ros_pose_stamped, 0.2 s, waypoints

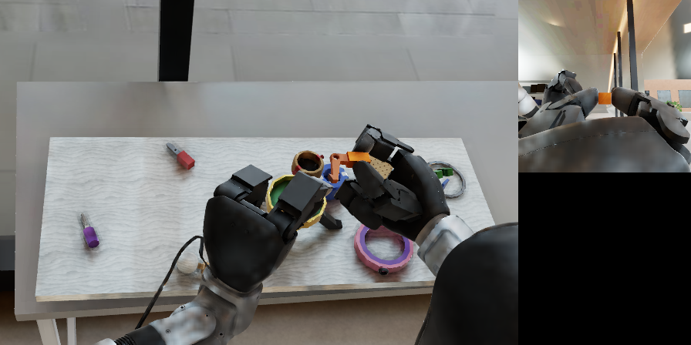R 297 -10 249, -2 82 57, 100 3 -1, 12, tips -18 90 121, -16 110 114, -53 60 56. L 258 36 250, 71 -70 0, -7 -7 99, 16, tips 1 70 126, 0 93 129, 42 40 58. Camera -135 202 780, 61 -16 -78, -8 -99 14
right_pose: {position: {x: 0.2973, y: -0.0103, z: 0.2491}, orientation: {x: -0.328, y: -0.329, z: -0.615, w: 0.638}}
right_gripper: {position: 0.0117}
right_thumb: {thumb_x: -0.0181, thumb_y: 0.0904, thumb_z: 0.1210}
right_index: {index_x: -0.0164, index_y: 0.1096, index_z: 0.1135}
right_middle: {middle_x: -0.0534, middle_y: 0.0599, middle_z: 0.0565}
left_pose: {position: {x: 0.2579, y: 0.0363, z: 0.2502}, orientation: {x: 0.665, y: 0.239, z: 0.306, w: 0.638}}
left_gripper: {position: 0.0156}
left_thumb: {thumb_x: 0.0014, thumb_y: 0.0702, thumb_z: 0.1263}
left_index: {index_x: 0.0003, index_y: 0.0926, index_z: 0.1288}
left_middle: {middle_x: 0.0423, middle_y: 0.0404, middle_z: 0.0584}

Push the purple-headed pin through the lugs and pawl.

right_pose: {position: {x: 0.2974, y: -0.0102, z: 0.2490}, orientation: {x: -0.328, y: -0.328, z: -0.615, w: 0.637}}
right_gripper: {position: 0.0000}
right_thumb: {thumb_x: -0.0181, thumb_y: 0.0903, thumb_z: 0.1210}
right_middle: {middle_x: -0.0533, middle_y: 0.0599, middle_z: 0.0564}
left_pose: {position: {x: 0.2549, y: 0.0364, z: 0.2514}, orientation: {x: 0.665, y: 0.236, z: 0.304, w: 0.640}}
left_gripper: {position: 0.0216}
left_thumb: {thumb_x: 0.0014, thumb_y: 0.0704, thumb_z: 0.1262}
left_index: {index_x: 0.0002, index_y: 0.0921, index_z: 0.1287}
